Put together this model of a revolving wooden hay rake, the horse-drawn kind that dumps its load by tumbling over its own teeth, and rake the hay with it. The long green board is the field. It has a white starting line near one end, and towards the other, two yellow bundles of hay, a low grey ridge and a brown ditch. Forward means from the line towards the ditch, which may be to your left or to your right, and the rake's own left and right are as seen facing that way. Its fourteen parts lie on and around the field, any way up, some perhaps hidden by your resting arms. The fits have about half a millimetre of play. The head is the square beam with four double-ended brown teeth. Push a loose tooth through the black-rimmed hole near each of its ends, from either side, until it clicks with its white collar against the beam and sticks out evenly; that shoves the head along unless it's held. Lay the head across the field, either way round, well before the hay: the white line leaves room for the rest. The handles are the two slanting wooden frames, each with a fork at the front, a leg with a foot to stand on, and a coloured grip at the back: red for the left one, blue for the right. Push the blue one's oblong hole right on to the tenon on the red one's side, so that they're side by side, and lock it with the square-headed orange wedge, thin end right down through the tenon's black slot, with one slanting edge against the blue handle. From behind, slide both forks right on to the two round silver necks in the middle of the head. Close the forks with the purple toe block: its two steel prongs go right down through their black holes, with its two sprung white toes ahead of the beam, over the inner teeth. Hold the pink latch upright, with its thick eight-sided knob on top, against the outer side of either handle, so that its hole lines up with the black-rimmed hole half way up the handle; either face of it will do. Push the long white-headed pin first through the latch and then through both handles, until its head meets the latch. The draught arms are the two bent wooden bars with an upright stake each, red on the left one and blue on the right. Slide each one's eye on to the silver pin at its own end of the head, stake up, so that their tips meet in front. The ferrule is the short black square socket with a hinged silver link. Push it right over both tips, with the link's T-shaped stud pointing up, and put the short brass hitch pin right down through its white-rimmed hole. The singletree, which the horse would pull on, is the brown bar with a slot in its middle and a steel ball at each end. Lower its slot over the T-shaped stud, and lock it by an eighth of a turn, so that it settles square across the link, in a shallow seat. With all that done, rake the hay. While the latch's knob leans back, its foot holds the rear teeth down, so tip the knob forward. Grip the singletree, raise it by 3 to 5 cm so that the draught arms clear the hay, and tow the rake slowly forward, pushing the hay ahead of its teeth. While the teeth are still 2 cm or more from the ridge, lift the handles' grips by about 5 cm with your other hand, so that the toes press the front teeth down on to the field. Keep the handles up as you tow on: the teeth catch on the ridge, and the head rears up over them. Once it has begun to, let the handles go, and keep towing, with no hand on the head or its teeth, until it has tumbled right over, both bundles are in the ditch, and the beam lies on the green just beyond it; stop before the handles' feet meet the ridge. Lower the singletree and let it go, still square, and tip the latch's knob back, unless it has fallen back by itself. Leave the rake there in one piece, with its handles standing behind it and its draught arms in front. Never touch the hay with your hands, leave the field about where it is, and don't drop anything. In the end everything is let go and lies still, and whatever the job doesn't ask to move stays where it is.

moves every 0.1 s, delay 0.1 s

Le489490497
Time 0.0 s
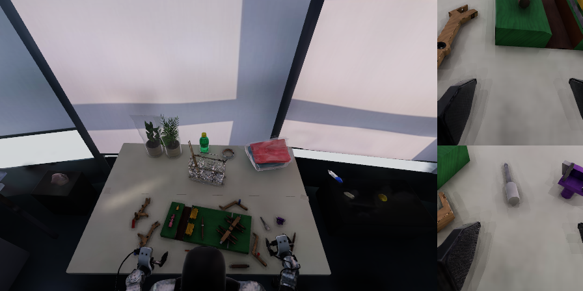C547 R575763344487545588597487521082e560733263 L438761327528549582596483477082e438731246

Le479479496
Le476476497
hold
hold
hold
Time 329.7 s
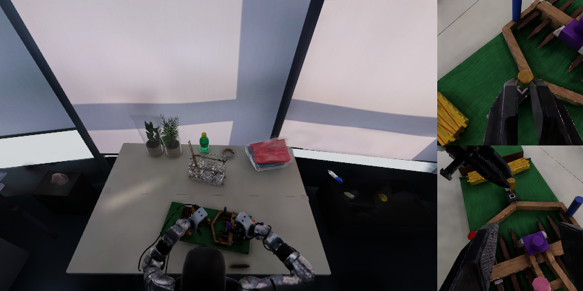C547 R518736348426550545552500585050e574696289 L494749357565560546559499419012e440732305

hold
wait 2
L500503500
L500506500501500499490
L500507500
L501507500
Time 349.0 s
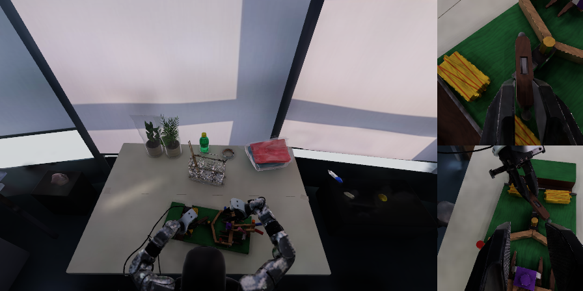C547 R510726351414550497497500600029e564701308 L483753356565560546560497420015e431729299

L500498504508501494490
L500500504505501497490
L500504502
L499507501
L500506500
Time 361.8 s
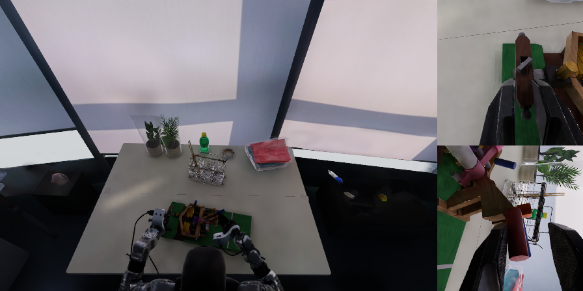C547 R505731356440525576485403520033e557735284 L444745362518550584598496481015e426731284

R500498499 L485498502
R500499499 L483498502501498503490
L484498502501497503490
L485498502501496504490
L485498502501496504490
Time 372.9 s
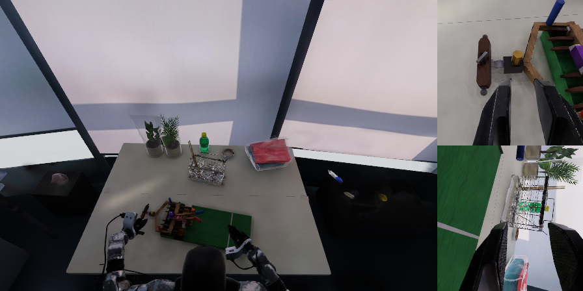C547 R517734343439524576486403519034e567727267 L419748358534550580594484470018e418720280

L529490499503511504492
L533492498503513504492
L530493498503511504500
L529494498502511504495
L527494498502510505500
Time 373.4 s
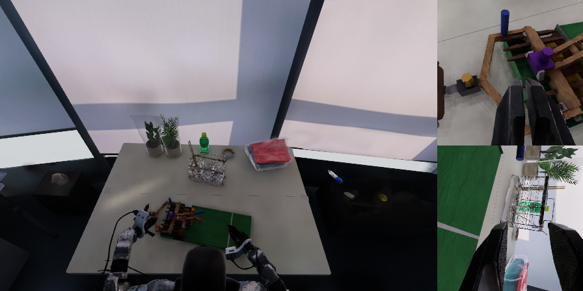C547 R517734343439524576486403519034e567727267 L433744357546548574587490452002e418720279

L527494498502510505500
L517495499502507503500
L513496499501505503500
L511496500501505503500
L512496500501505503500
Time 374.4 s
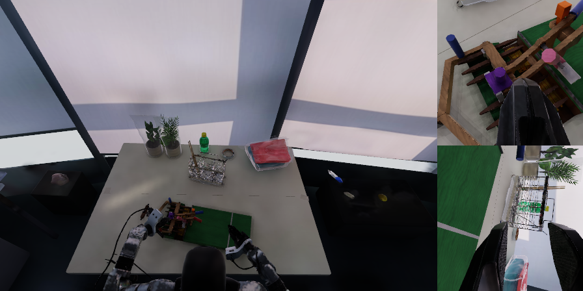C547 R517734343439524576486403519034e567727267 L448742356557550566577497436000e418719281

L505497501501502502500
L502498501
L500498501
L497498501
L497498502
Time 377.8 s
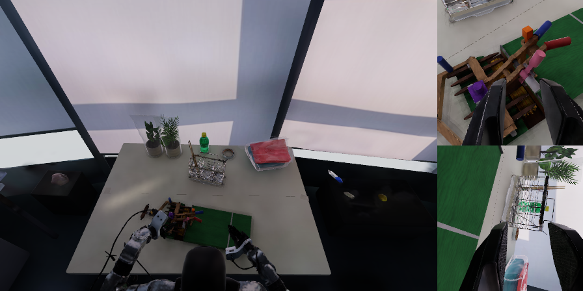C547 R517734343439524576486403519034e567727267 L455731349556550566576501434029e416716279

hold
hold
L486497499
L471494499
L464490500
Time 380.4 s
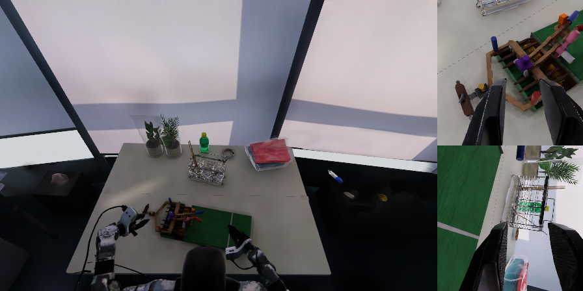C547 R517734343439524576486403519034e567727267 L427723349557550566576500434029e414708276

hold
hold
hold
hold
hold
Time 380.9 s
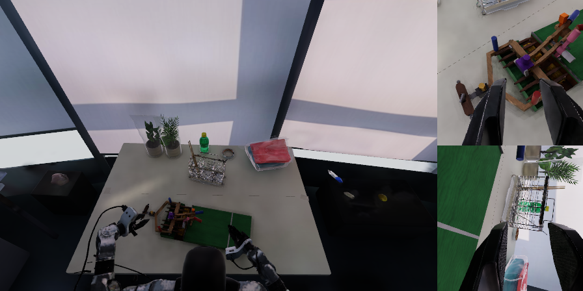C547 R517734343439524576486403519034e567727267 L427724349557550566576500434029e414708276

hold
hold
hold
hold
hold
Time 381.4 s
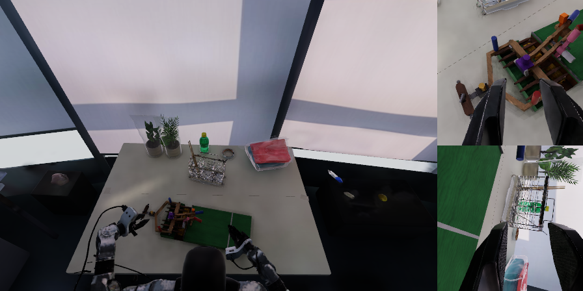C547 R517734343439524576486403519034e567727267 L427724349557550565576500434029e414708276

done
